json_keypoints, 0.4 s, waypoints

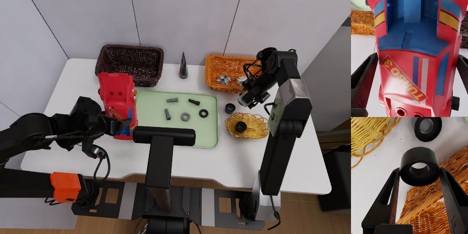R 392 -289 101, 12 19 -97, 65 73 23, 45. L 198 176 224, 67 -31 -67, 28 95 -17, 90. Camera -109 -34 799, 49 3 -87, 8 -100 1
{"right": {"points": [378.0, -312.7, 217.7, 371.4, -312.8, 93.5, 413.3, -265.7, 108.1]}, "left": {"points": [116.7, 213.2, 304.7, 212.8, 227.7, 215.3, 182.4, 123.4, 233.7]}}

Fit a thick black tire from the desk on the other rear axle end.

{"right": {"points": [333.6, -262.2, 239.4, 314.5, -209.1, 130.5, 356.7, -186.2, 146.0]}, "left": {"points": [116.8, 213.1, 304.8, 207.2, 208.7, 218.7, 188.0, 142.5, 230.2]}}
